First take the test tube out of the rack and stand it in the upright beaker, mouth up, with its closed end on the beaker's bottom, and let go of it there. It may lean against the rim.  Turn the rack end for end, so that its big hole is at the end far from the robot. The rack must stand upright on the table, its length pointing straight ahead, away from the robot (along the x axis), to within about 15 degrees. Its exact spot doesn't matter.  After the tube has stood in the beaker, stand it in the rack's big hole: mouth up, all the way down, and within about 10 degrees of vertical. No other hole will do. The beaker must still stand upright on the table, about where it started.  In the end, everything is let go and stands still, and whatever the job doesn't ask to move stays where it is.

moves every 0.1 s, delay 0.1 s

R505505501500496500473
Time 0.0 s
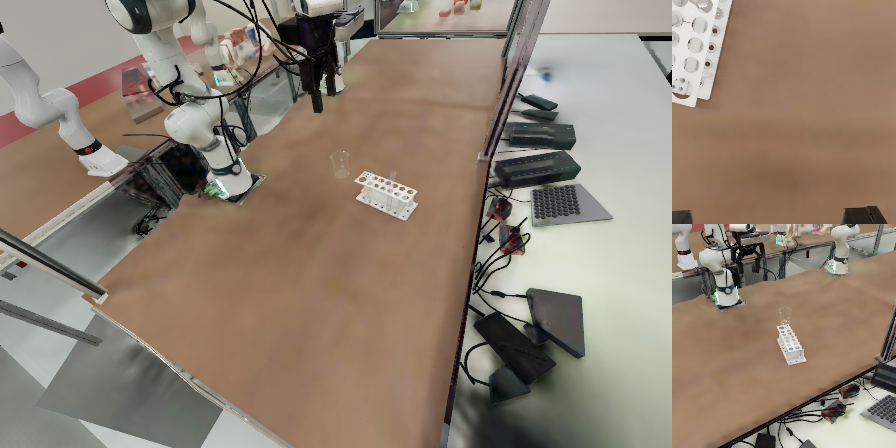C549 R484575415499600500462500407063e380518470

R510510503500492500473
R520519506500486500475
R525523507500482500483
R531529508500478499490
R534531508500475499500
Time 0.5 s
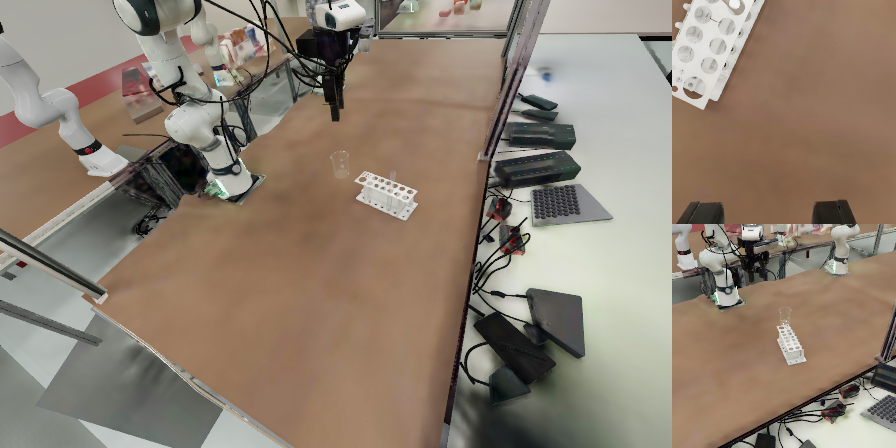C549 R493584418498600500486500401037e385520468

R535532509500474500500
R535531509500474500500
R535530508500475499500
R534530509500475499500
R535531509500474500500
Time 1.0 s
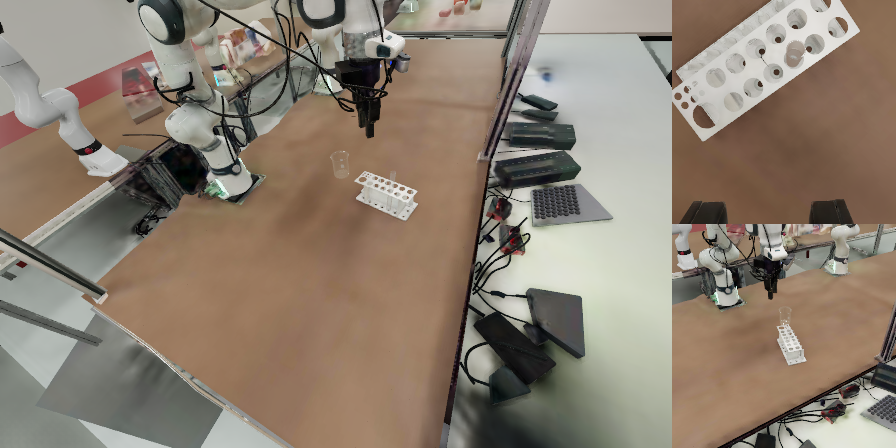C549 R511601423499600500535500406036e399526465

R536532509500474500500
R535537507500476500500
R532541507500477500500
R524539506500483500500
R516534503500490499500
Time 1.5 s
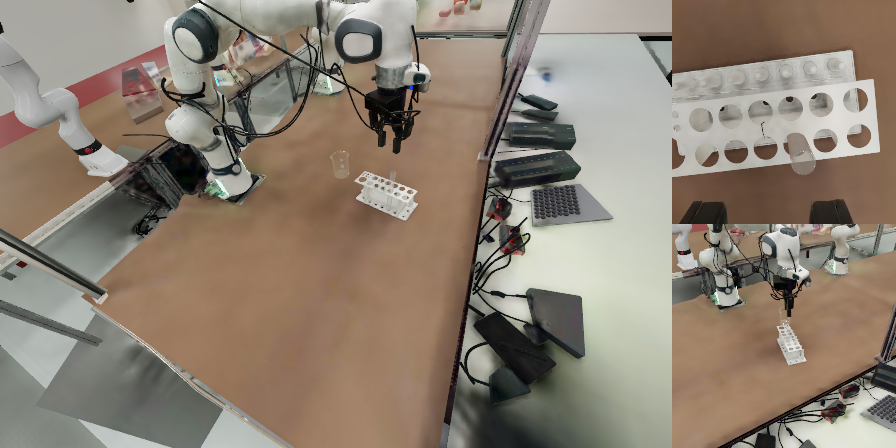C549 R528622428499600500573501432036e413536461

R506521500500495499500
R502514500
R500505500
hold
hold
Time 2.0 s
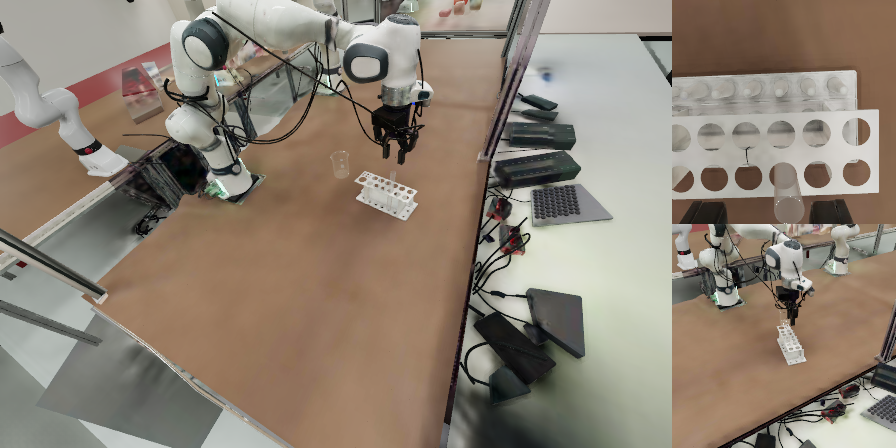C549 R531631429499600500577501437036e417540460

hold
R500505496499500502500
R500512493498500504500
R502524491498500505500
R503531490499500504500
R501528494
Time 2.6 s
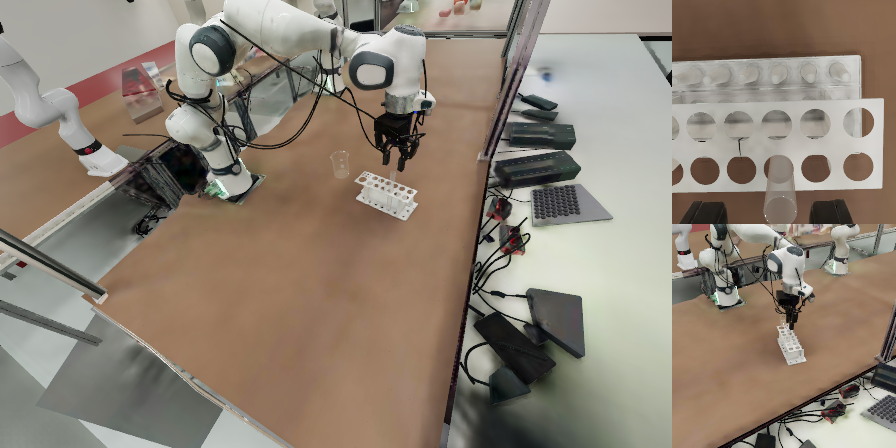C549 R531638426494600498578504437036e420543458

R500521497
R499512500
R499510500
R500507499
R500506499
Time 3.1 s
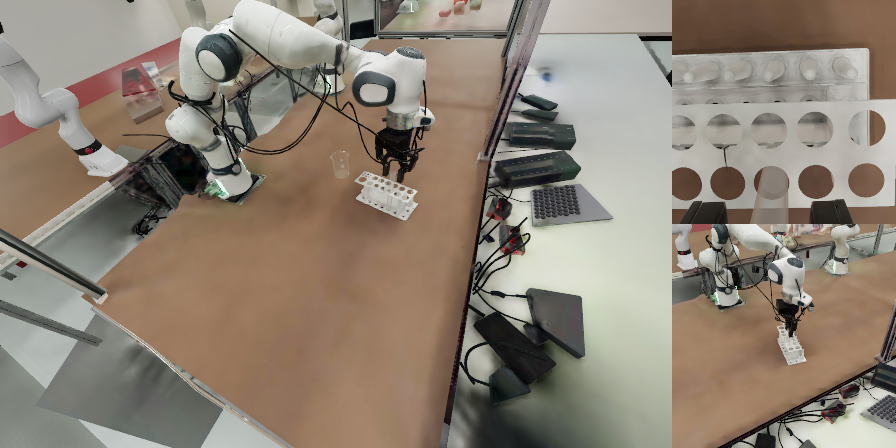C549 R531647425493600498578504437036e423546457

R500503499
hold
hold
hold
R500500500499500500464
R500500500499500500464
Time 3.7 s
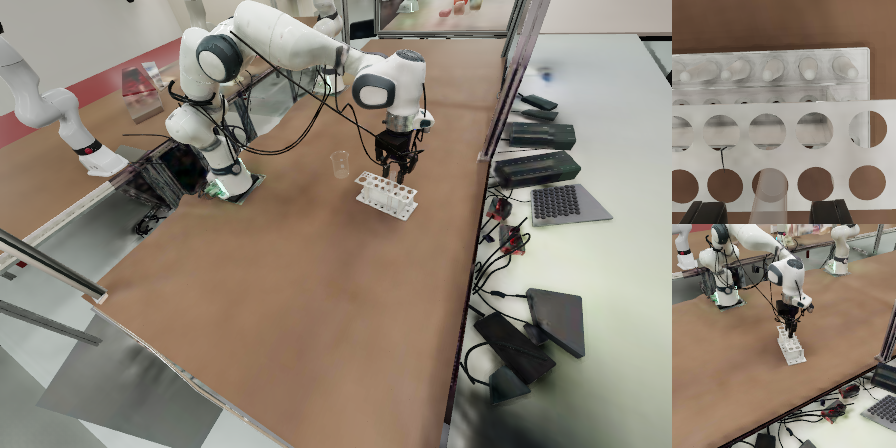C549 R531649425493600498578504437035e423547457

R500500501500500500466
R500499500500500500474
R500499500500500500481
R500499501500500500482
R499494501500500500482
R499489501
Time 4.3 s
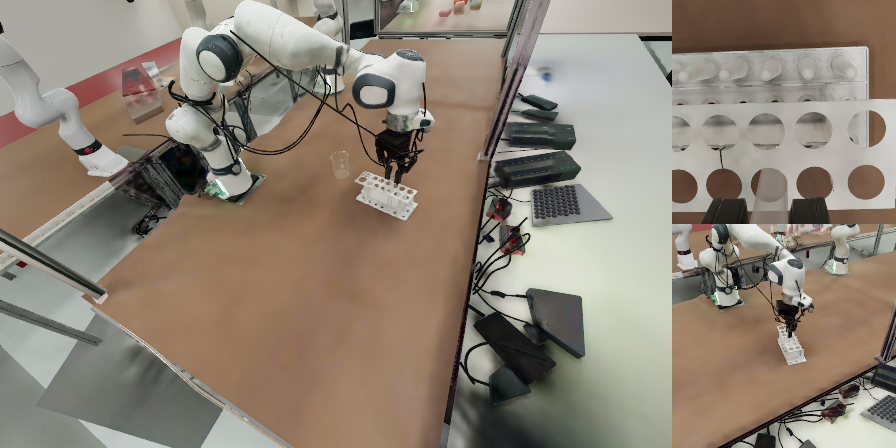C549 R531648425493600498578504437018e423546458

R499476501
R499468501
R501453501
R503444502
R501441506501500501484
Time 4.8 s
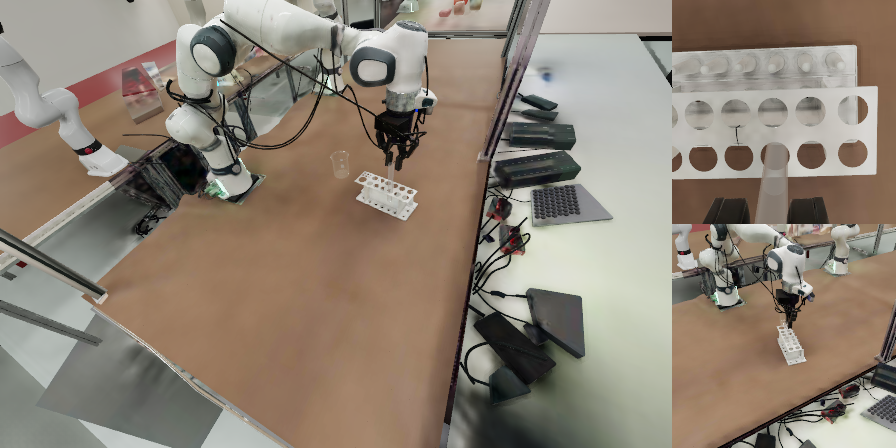C549 R531631425494600497577503437012e420543459

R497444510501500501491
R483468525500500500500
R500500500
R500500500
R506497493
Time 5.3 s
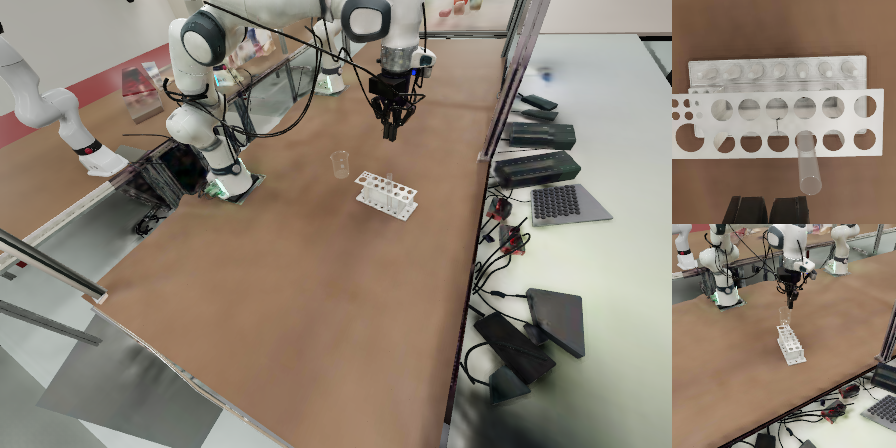C549 R529613430494600497577503437000e416538462

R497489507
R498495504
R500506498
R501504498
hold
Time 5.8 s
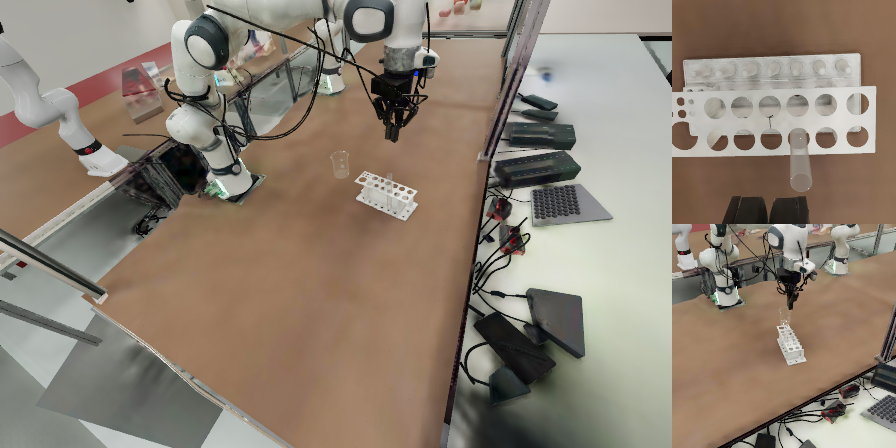C549 R529612430493600498577504437000e417539461

hold
hold
hold
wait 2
R500506498502500499536
R499513496503500498536
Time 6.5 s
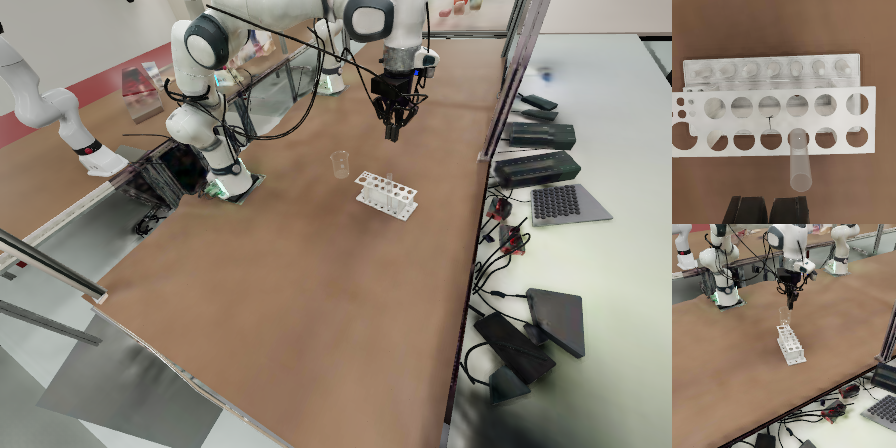C549 R529612430494600498577504437001e417539461

R498523492504500497534
R496528492504500496527
R496530492504500495520
R496530492505500495513
R496529492505500495506
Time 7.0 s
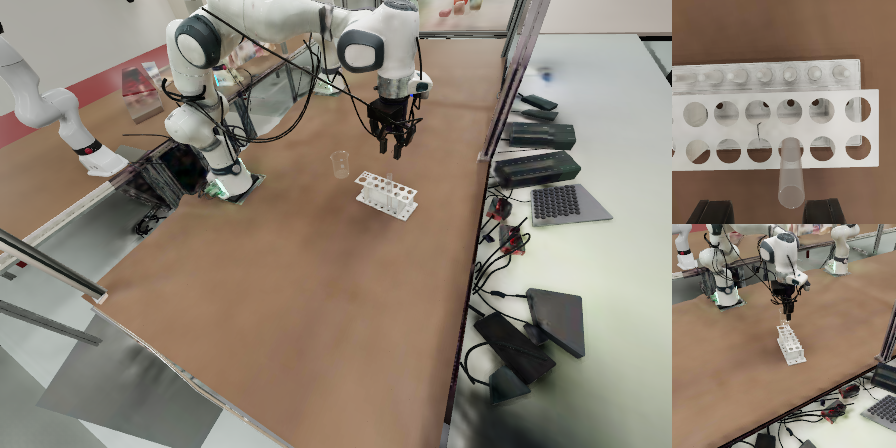C549 R528625425499600505578503437033e414538458

R497529492505500495500
R498530495503500496500
R500530499502500497500
R502526502
R502521502
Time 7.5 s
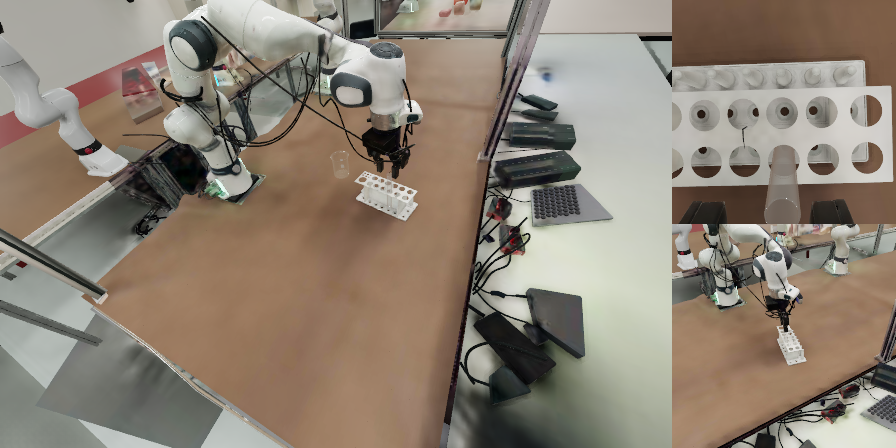C549 R526641422506599511578502437036e413538455

R502513501
R502509501
R502506501
R501504500
R501502500
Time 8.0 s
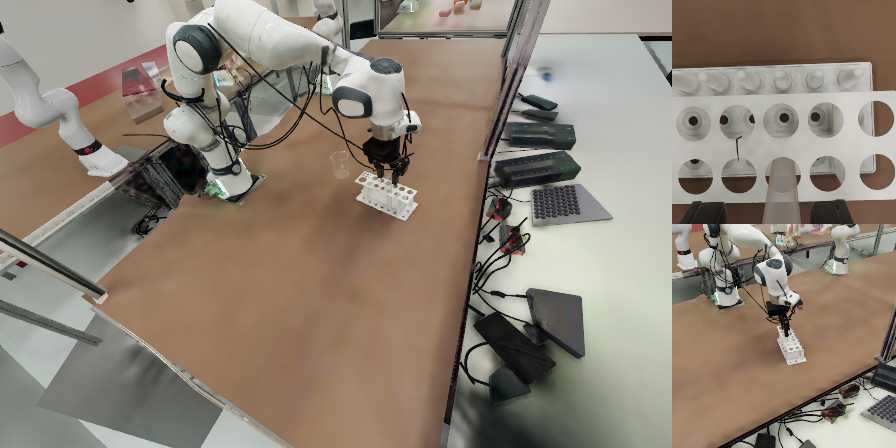C549 R527647423506599511578502437036e414539454

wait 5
R502502499
R503503497
R504503497500501500500
R503502498
hold
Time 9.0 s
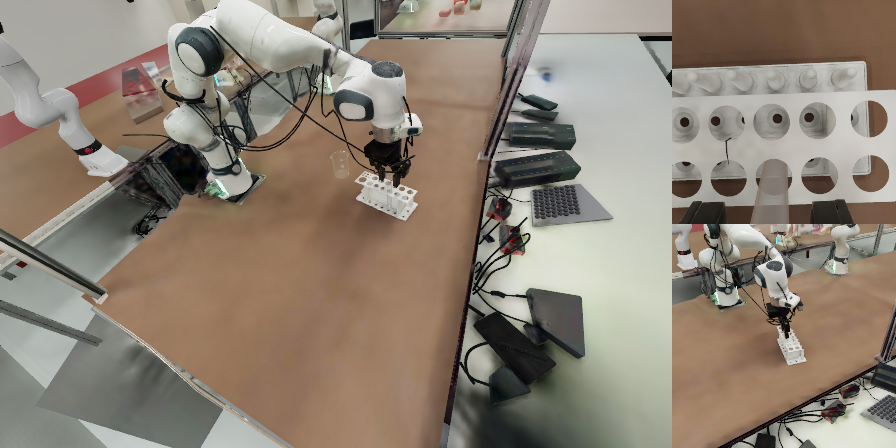C549 R528649422506599511577502437036e415541454

hold
hold
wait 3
R500500500500500500463
R500499500500500500463
R500499500500500500466
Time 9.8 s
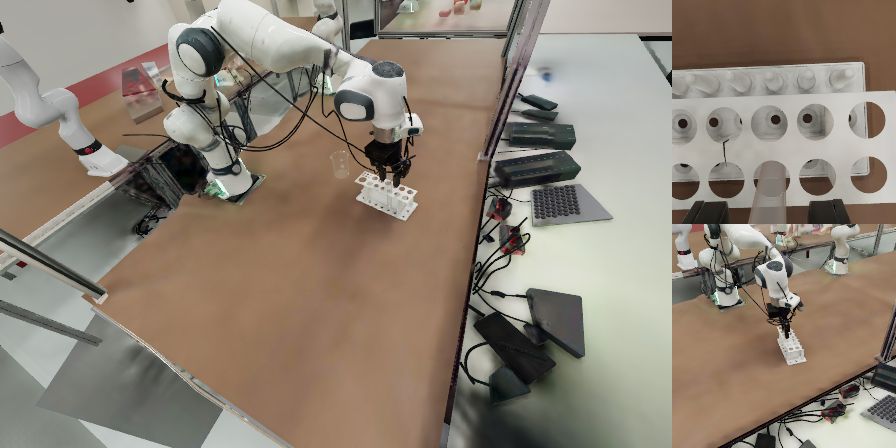C549 R528649422506599511577502436030e416541454

R499499500500500500473
R499500500500500500481
R499500500500500500483
R499495500500500500483
R499491500500500500483
R499478499
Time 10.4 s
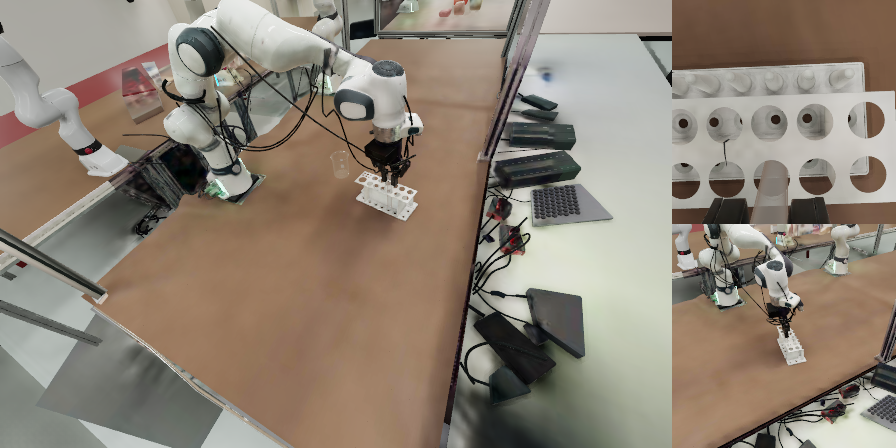C549 R528648422506599511577502437017e415540454

R499469498
R497455496
R495449495
R494445496
R494447498
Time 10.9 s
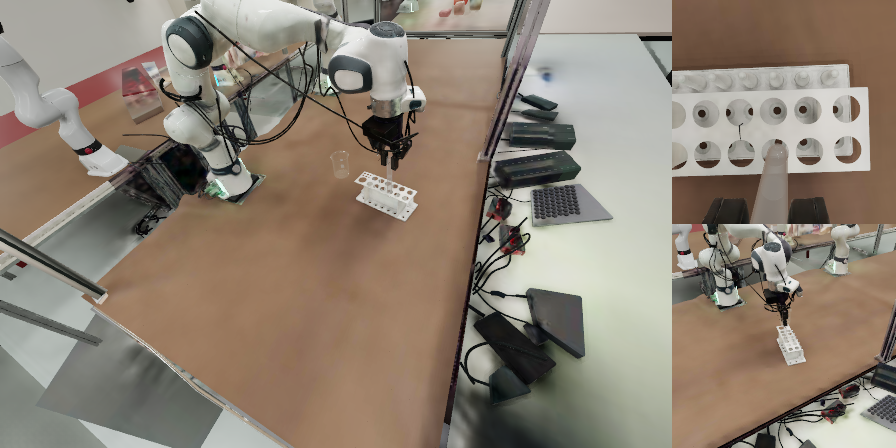C549 R527627420507599510577501436017e410536456

R486462515
R477475531499500501490
R471493544
R471500545497500501490
R471507544497500501490
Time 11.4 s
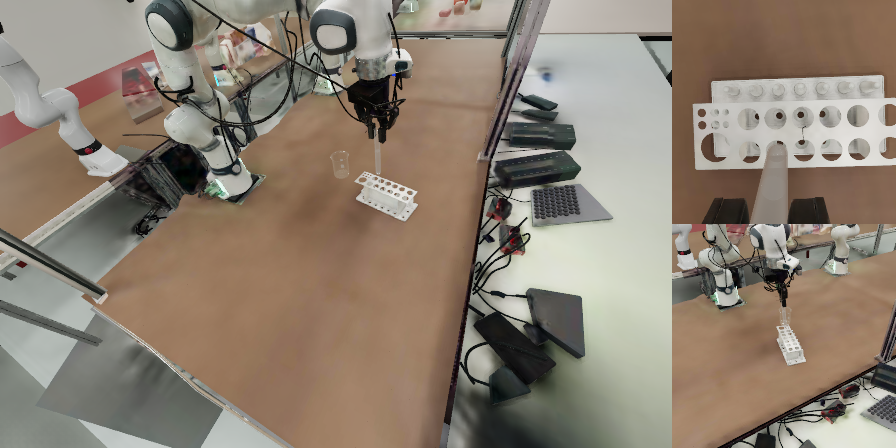C549 R517612434505599509577502437017e399527464

R472505543497500501490
R471503545497500501490
R470503544
R472504544498500501490
R472505544498501501490
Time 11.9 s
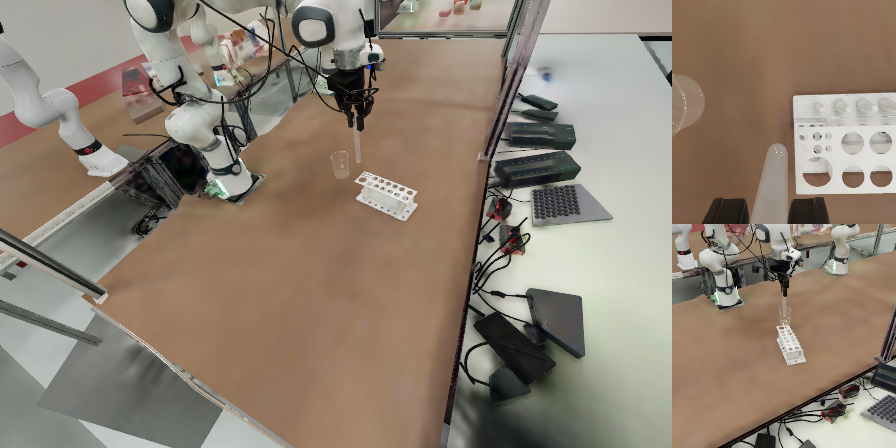C549 R502614458502600505577502437017e384519475

R472504545497501501490
R471504545
R475503538498500500490
R480502530
R488502520499500500490
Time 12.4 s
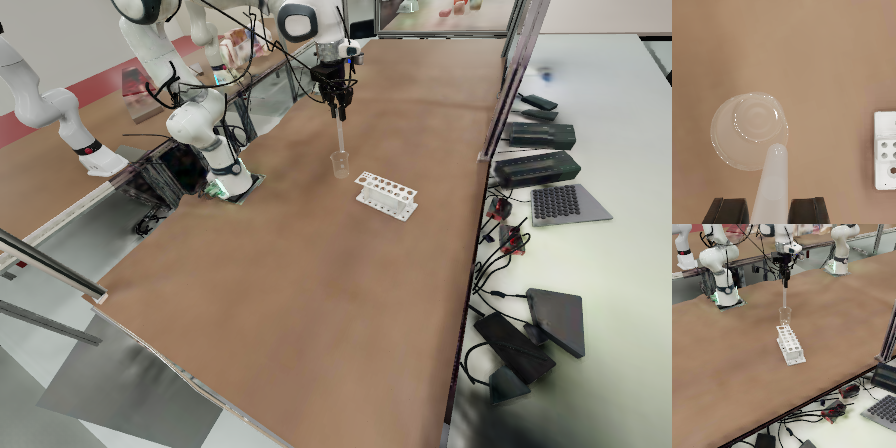C549 R488616480500600501577501436017e371517483

R492501513
R497500505
R499500502
hold
hold
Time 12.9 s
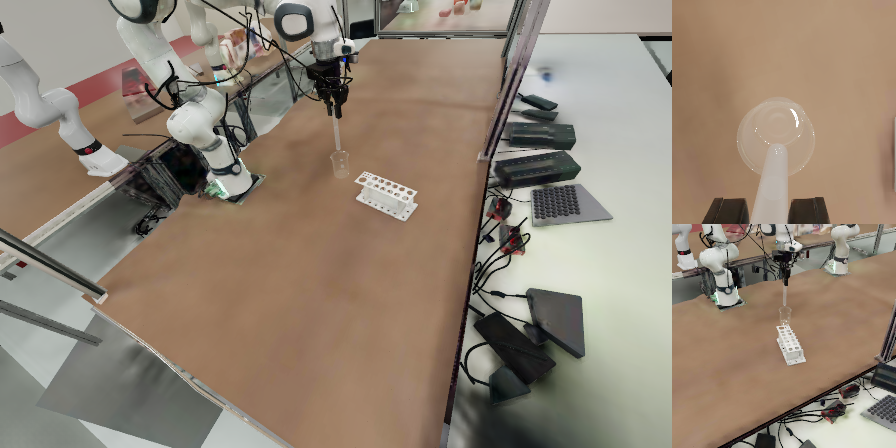C549 R485616485500600500577500436017e368516485

R499508498502500499490
R498515496505500498490
R496527492509500496490
R495532491511500494490
R494536490511499493490
R495535491511499493490
